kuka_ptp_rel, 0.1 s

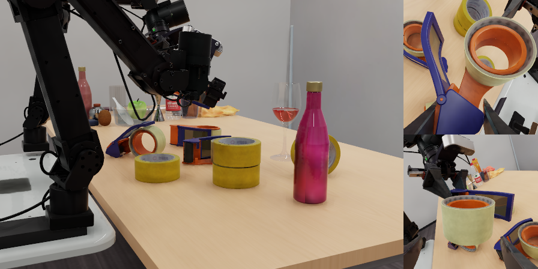R joints 10 74 30 42 -62 22, 287 -97 223, 29 96 -3, 85 -28 -45, 87. L joints -25 100 100 -69 34 16, 315 54 226, 1 -63 -78, -73 -54 42, 46. Camera -103 -1048 288, 41 89 -18, 91 -42 0

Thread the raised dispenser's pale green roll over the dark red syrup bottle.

R: PTP_REL {A1 1.49, A2 1.82, A3 0.75, A4 1.33, A5 1.33, A6 0.26}
R: GRIP(87.6)
L: GRIP(0.0)
